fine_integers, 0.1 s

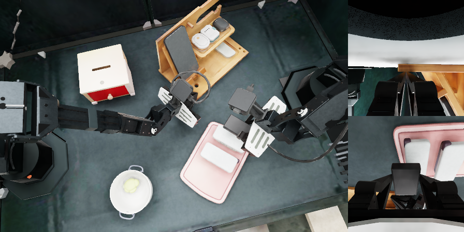R -70 -173 89, 25 27 -93, -69 73 2, 45. L 90 -80 23, 48 -77 -42, 85 53 -1, 0. Camera -181 22 665, 32 -3 -95, -22 -97 -5
-6970,-17279,8937,-10256,25948,2269,4463,8972,-8027,2282,9920,18069,-6495,0

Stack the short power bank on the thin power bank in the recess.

-3527,-19473,9142,-9485,26217,2093,3338,9123,-6957,-122,10185,18433,-6069,0
